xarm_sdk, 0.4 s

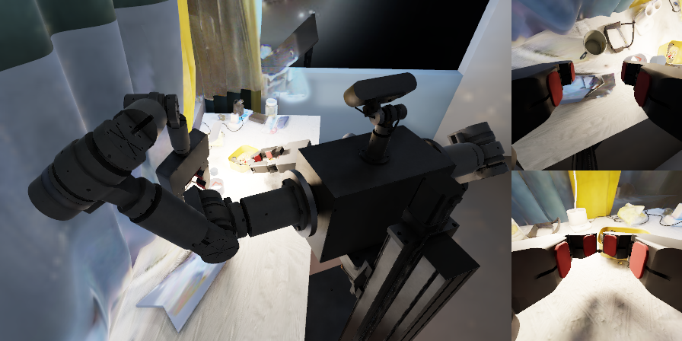R 596 118 88, 60 68 -42, 74 -67 -2, 3. L 324 421 221, 31 -2 -95, 60 -78 21, 106. Camera -431 449 981, 71 -25 -66, -33 -94 0
right.set_servo_cartesian([596.5, 118.2, 87.7, -177.3, -65.1, 45.7])
right.set_gripper_position(20)
left.set_servo_cartesian([323.6, 421.0, 220.8, 167.8, -13.1, 40.3])
left.set_gripper_position(850)

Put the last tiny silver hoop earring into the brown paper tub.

right.set_servo_cartesian([669.4, 109.1, 86.2, -170.4, -57.1, 41.8])
right.set_gripper_position(0)
